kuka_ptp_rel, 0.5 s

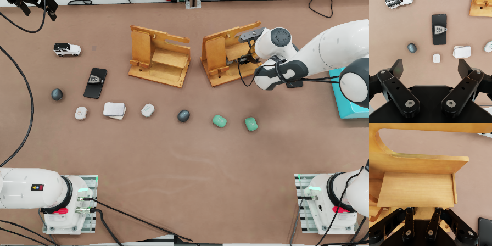R joints 26 34 -3 -119 -15 175 20, 609 -251 23, 36 11 -93, 31 -95 1, 50. L joints 0 -2 -2 -101 3 96 10, 541 508 419, -4 6 -100, -23 -97 -5, 88. Camera -48 26 1045, 32 2 -95, -1 -100 -3

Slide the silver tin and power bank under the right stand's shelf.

R: PTP_REL {A1 -0.22, A2 0.04, A3 0.27, A4 0.10, A5 0.13, A6 -0.16, A7 -0.39}
R: GRIP(50.2)
